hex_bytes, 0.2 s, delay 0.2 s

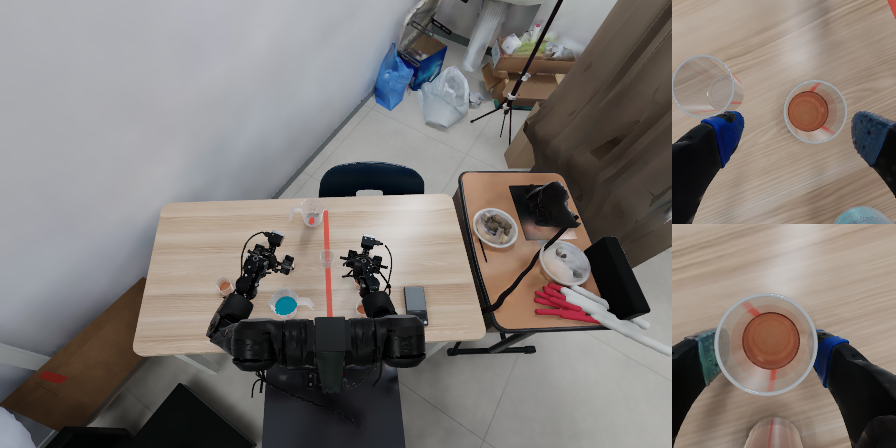R 130 1232 564, 14 82 56, 97 -1 -23, 49. L -174 1172 542, 22 82 53, 92 0 -39, 70. Camera 1276, 2 87 50, 100 -2 0

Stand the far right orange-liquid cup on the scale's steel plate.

81289A75C8098058017F28008008008008008003FF
